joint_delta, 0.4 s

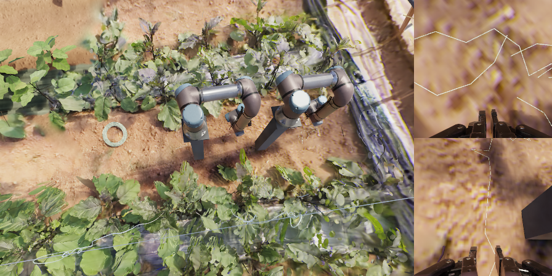R joints -169 17 81 -209 -100 -170, -190 207 254, 10 37 -92, 99 -1 11, 27. L joints 189 17 75 -185 -91 232, -211 783 206, 0 5 -100, 74 -67 -4, 9. Camera 475 -292 2102, -30 4 -95, 14 99 0

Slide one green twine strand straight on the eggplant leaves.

R500500500500500500499 L515507497511501932501
